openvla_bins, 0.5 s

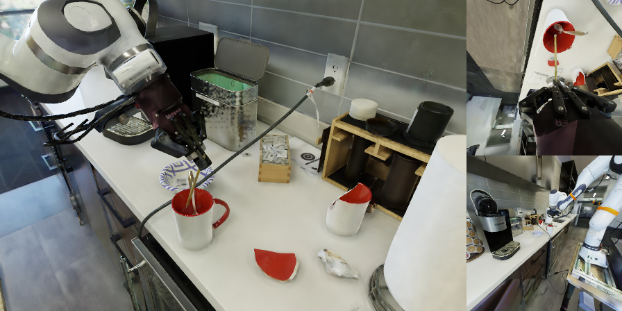R -56 12 557, 55 82 17, 48 -47 74, 5. Camera 547, 1 -84 -54

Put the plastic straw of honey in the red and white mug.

124 160 152 128 128 128 0
